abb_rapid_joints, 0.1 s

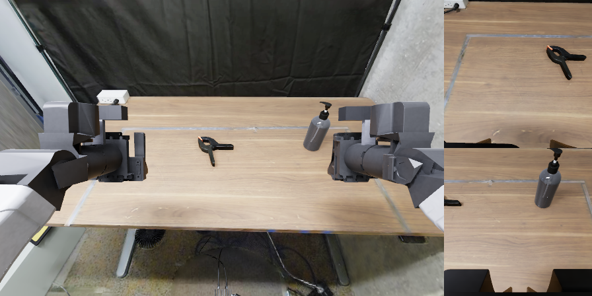R joints 0 74 72 -41 0 0, 343 -249 229, 73 0 -68, 1 -100 1, 18. L joints -1 72 72 -43 -1 -1, 334 247 240, 74 1 -67, 1 -100 0, 73. Camera 32 13 638, 69 2 -72, 2 -100 -2
T_ROB_R: MoveAbsJ [0.2,74.0,71.8,-40.6,0.0,-0.5], vmax, fine, tool0;
T_ROB_R: g_MoveTo 18.0;
T_ROB_L: MoveAbsJ [-0.6,72.0,72.5,-42.6,-0.8,-0.8], vmax, fine, tool0;
T_ROB_L: g_MoveTo 73.5;

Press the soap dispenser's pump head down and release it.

T_ROB_R: MoveAbsJ [-3.2,82.7,75.8,-30.0,-0.9,-1.5], vmax, fine, tool0;
T_ROB_R: g_MoveTo 0.0;
